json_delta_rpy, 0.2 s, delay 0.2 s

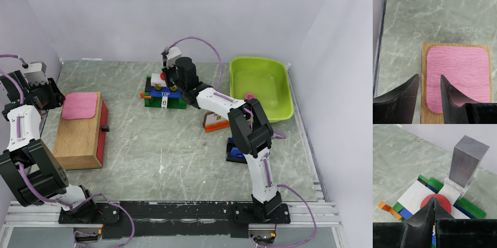R 525 57 171, 80 55 -26, 57 -82 0, 0. L 377 442 186, 82 -2 -58, 7 -99 15, 31. Camera -178 0 946, 51 -3 -86, -1 -100 4

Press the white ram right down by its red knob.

{"right": {"position": {"x": 0.3, "y": -0.3, "z": 0.1}, "rotation": {"roll": -0.1, "pitch": 0.1, "yaw": 0.1}}, "left": {"grip": 0.33}}
